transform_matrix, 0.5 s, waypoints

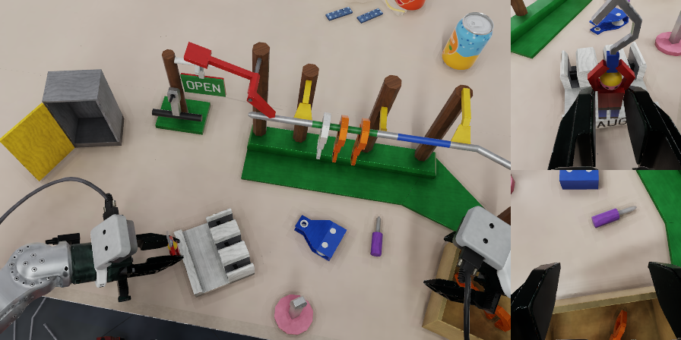R 290 -262 86, 22 61 -76, 94 -34 1, 66. L 229 91 71, 45 -82 -36, -88 -48 -2, 20. Camera 75 -59 662, 45 10 -89, 22 -97 0
right matrix: 0.254 0.941 0.224 0.290 0.720 -0.339 0.606 -0.262 0.646 0.007 -0.763 0.086; gripper: 0.066
left matrix: 0.152 -0.880 0.451 0.229 -0.325 -0.475 -0.818 0.091 0.934 -0.022 -0.358 0.071; gripper: 0.020

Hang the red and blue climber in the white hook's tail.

right matrix: 0.253 0.941 0.225 0.290 0.720 -0.338 0.606 -0.262 0.646 0.008 -0.763 0.085; gripper: 0.067
left matrix: 0.226 -0.826 0.516 0.291 -0.321 -0.564 -0.761 0.009 0.920 0.006 -0.393 0.090; gripper: 0.006
